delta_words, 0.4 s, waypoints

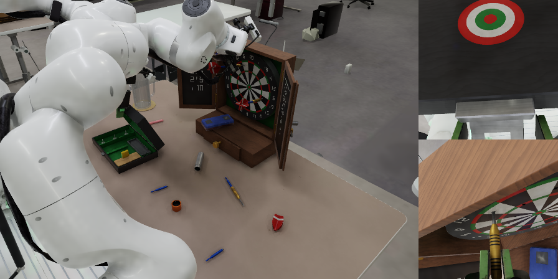R 73 431 1025, 30 71 64, 42 50 -76, 10. L -310 555 941, -18 97 -15, 61 -1 -79, 66. Camera 720, 0 58 82, 100 0 0

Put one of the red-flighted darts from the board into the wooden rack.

R left 11 up 1 near 7 tipaway 0 close 10 L right 25 down 4 away 26 tipaway 8 ccw 1 tipright 9 open 1
